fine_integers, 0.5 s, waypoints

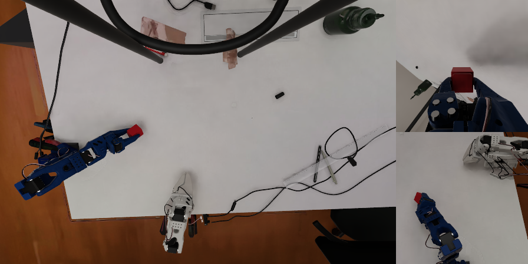R 238 101 58, 67 30 -68, -73 43 -53, 30. Camera 448 292 767, 0 -25 -97, 100 0 0
23757,10081,5753,-13412,19025,-1902,2990

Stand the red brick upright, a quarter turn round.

23561,4041,6217,-18361,19578,-3685,0
